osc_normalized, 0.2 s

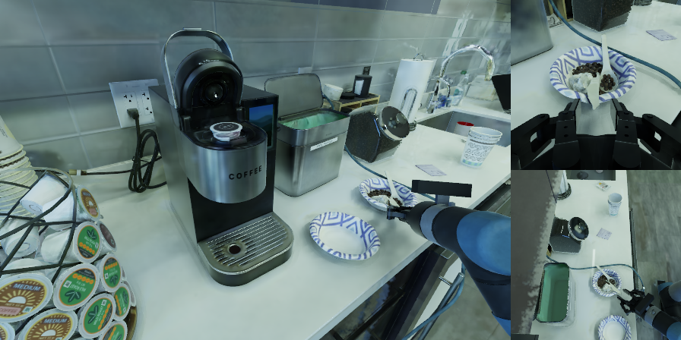R 540 72 51, 64 -58 -50, -67 -74 1, 36. Camera 332 640 435, 73 -47 -49, -54 -84 1

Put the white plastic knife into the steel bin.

[0.009, -0.007, -0.007, 0.000, 0.000, 0.000, 0.16]
